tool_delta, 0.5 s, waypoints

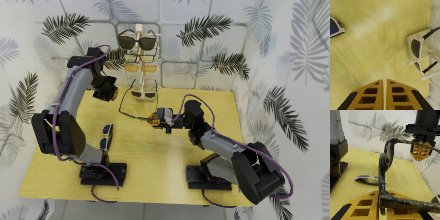R -63 675 359, -99 10 10, 7 -28 96, 4. L -225 680 482, 20 96 18, 34 -24 91, 0. Camera 871, 0 86 52, 100 0 0

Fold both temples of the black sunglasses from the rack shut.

R484480482479473506496 L456514507501493509500
